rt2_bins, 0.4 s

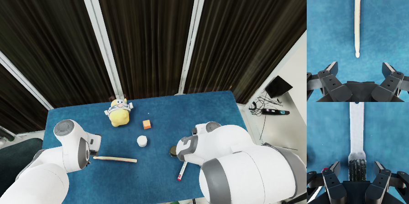R 347 -266 25, 0 -1 -100, 6 -100 1, 66. L 348 293 133, 0 0 -100, -99 15 0, 85. Camera 66 -2 1110, 49 -3 -87, -7 -100 -1

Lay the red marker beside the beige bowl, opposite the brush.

0 128 128 128 128 128 128 57 128 128 128 128 128 128 0
